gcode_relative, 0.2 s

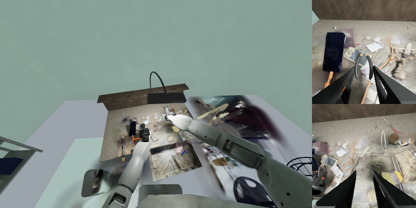R 684 -42 204, 55 19 -82, 21 -97 -9, 41. L 610 184 90, 79 23 -57, 28 -96 0, 47. Base. Camera 158 58 955, 69 -1 -72, -1 -100 0

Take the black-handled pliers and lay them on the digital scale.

T1 G91 G1 X-3.4 Y-16.2 Z-1.5 A-0.5 B-0.4 C0.6 S42.0
T2 G91 G1 X9.4 Y16.6 Z-4.2 A-0.5 B0.7 C0.6 S3.5
